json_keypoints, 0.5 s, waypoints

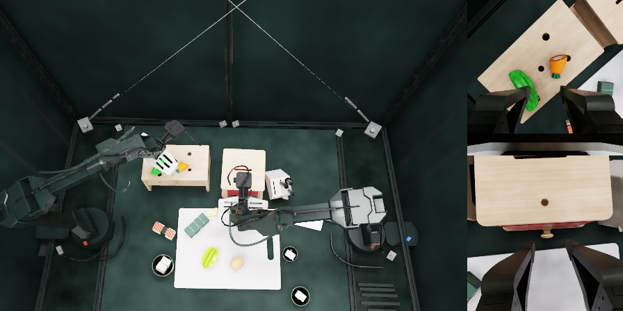R 91 -46 96, 58 -3 -82, -2 -100 2, 37. L 175 199 204, 20 -18 -96, -67 -74 0, 41. Camera -293 -18 1300, 41 1 -91, 2 -100 0
{"right": {"points": [22.0, -42.2, 193.7, 91.8, -17.6, 95.1, 90.4, -74.1, 96.2]}, "left": {"points": [151.0, 220.2, 319.4, 154.4, 176.5, 203.6, 195.4, 221.6, 203.9]}}

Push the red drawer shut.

{"right": {"points": [10.0, -40.3, 225.8, 79.6, -13.4, 127.6, 78.4, -70.7, 127.7]}, "left": {"points": [150.2, 219.5, 320.0, 153.3, 176.5, 203.8, 194.5, 222.2, 204.3]}}
